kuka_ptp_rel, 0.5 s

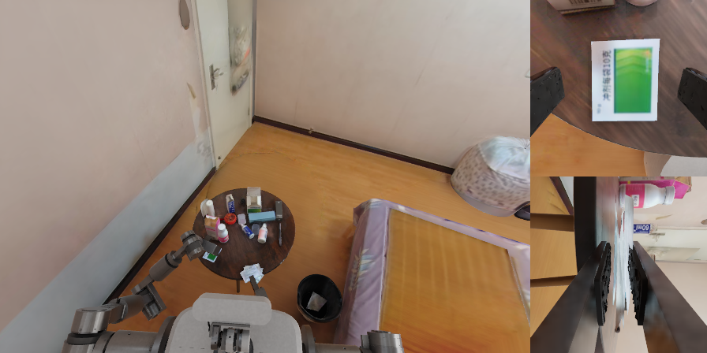R joints 105 -81 -155 -94 -62 39 -9, 389 -9 593, 89 45 -7, 7 3 100, 12. L joints -114 -88 139 -113 -10 109 -34, 519 222 627, 32 -11 -94, -34 -94 -1, 83. Camera -114 -56 1858, 69 1 -72, 5 -100 3

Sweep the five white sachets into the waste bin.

R: PTP_REL {A1 -4.02, A2 -0.89, A3 5.84, A4 -0.40, A5 -1.03, A6 -5.24, A7 -3.16}
R: GRIP(6.3)
L: GRIP(83.0)
